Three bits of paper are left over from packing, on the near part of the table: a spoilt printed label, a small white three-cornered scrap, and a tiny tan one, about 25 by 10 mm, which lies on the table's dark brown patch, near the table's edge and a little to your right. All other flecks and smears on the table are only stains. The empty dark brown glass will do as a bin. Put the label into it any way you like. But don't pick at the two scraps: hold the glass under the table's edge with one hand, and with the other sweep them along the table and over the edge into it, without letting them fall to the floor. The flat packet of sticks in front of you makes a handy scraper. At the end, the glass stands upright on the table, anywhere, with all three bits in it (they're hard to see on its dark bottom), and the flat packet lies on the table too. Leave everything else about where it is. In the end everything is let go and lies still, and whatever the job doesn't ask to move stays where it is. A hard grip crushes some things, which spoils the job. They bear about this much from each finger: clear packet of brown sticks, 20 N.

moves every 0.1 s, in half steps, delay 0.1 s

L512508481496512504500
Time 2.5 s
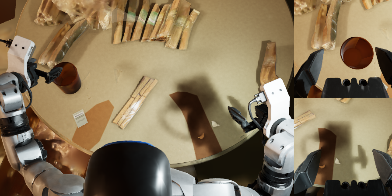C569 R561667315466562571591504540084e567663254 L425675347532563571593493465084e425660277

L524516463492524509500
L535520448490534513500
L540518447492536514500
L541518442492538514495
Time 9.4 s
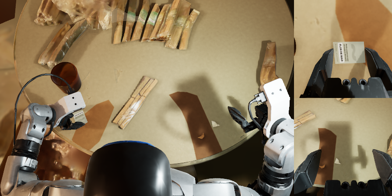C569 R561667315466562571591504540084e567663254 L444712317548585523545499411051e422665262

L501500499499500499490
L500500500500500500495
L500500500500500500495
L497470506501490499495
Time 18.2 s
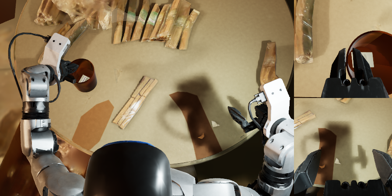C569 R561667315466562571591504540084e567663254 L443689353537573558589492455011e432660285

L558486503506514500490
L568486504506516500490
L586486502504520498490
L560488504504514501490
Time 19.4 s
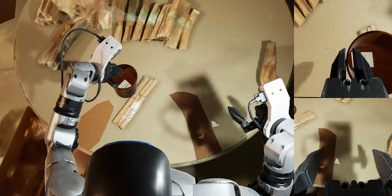C569 R561667315466562571591504540084e567663254 L479689350553572545572490431011e444663290

L555490497506512500490
L565488495504516501490
L583488491504520501490
L556490496504512501490
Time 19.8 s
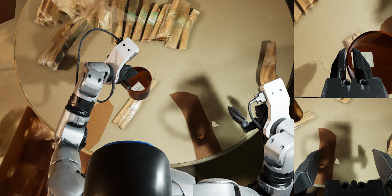C569 R561667315466562571591504540084e567663254 L490689348557572540565490424011e449663292

L555494494504512501490
L565492493506514500490
L583490488506520500490
L558488494506514500490
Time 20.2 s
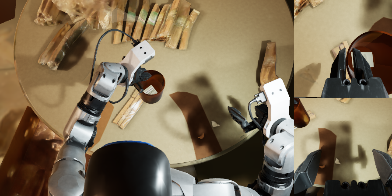C569 R561667315466562571591504540084e567663254 L501689345560572534558490419011e455663293

L555492494506514500490
L559496493506514500490
L566496491506516500490
L547494497506512500490
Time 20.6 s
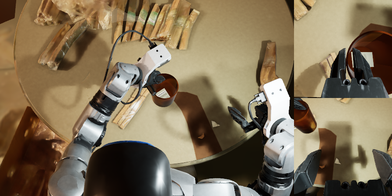C569 R561667315466562571591504540084e567663254 L511690343563572529551490414011e461662294

L528504502506506500490
L521512501506504500490
L521514501506504500490
L516508501506504500490
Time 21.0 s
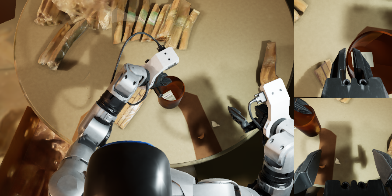C569 R561667315466562571591504540084e567663254 L516692342564572527548490413011e464662294

L511506503506502500490
L510506504
L510508504
L511506503
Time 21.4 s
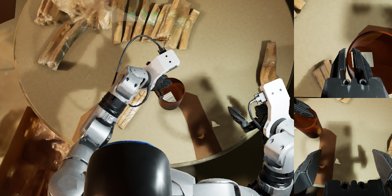C569 R561667315466562571591504540084e567663254 L516695342563572528548491413011e465663293

L510506501
L510504501504504498490
L511500500504504498490
L508500500
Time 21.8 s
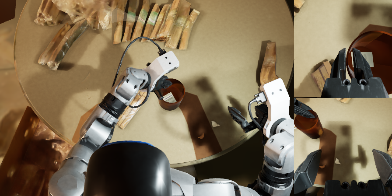C569 R561667315466562571591504540084e567663254 L516697342564572528548492413011e465663293

L507500498
L507500498
L507500498
L507500498
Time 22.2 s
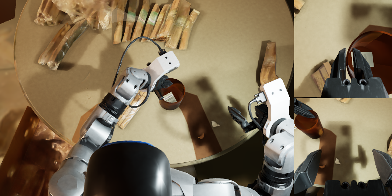C569 R561667315466562571591504540084e567663254 L517697342564571528547492412011e465663293

L507500498
L504500498
hold
hold
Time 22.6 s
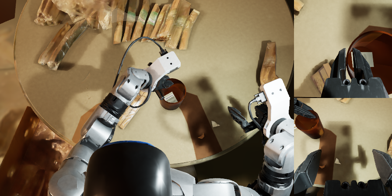C569 R561667315466562571591504540084e567663254 L517697342564571528547493412011e465663293

hold
L501500499500500500526
L501500499500500500526
L500498500500500500519
L499496501
L499496504
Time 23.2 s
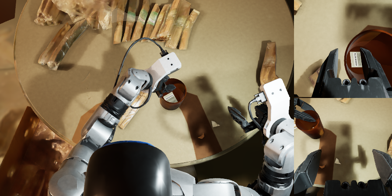C569 R561667315466562571591504540084e567663254 L518697342564572528547492412036e465663293

L499496504
L497498503
L497468503
L499440501
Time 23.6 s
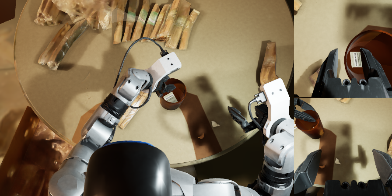C569 R561667315466562571591504540084e567663254 L518696342564572528547492412036e465663293

L474440489504490496513
L450458475505482491513
L453472474507484490507
L451476473511484491517
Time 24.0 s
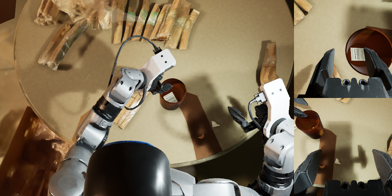C569 R561667315466562571591504540084e567663254 L512688340563569534552494415048e461666291

L447486475511482491517
L443490476511480491509
L453488483511482491500
L470492491507488496500
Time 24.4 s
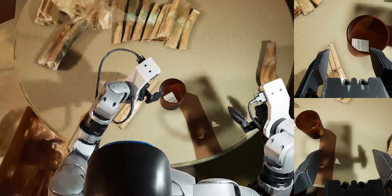C569 R561667315466562571591504540084e567663254 L504686335563564544560496420065e455673285

L474496492506492497511
L473500494504492498511
L471502492503490497506
L477500492503492497500
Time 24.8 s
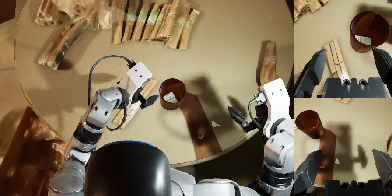C569 R561667315466562571591504540084e567663254 L499685333563560549564497423075e452675281

L479502494501492499500
L479504494503492500500
L479504494501492499500
L479504494501492499500
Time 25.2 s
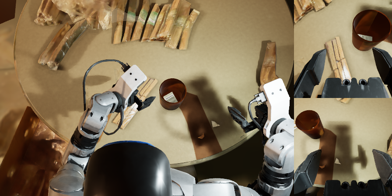C569 R561667315466562571591504540084e567663254 L496685332562558553566498425076e451677278

L484504496
L490506499
L493508499
L493508499
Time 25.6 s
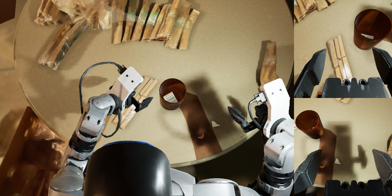C569 R561667315466562571591504540084e567663254 L495684331561557555568498427076e451678277

L493508499
L494508500
L496506499
L497504500
hold
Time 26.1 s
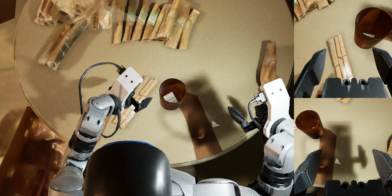C569 R561667315466562571591504540084e567663254 L494685331560557555569498427076e450678276

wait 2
L500502500e497500500
L494506500503502503500e491500495
L494512497507504507500e483502489
L493516496512506508500e475504482
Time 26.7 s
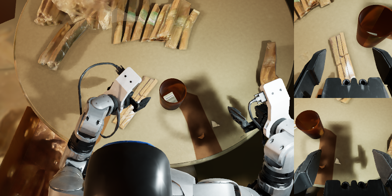C569 R561667315466562571591504540084e567663254 L493686332559558556569500428076e449678276

L494518495514506508500e468502475
L494520492519508507500e462502470
L495520485518508504500e457500464
L498520479518508501500e455496460
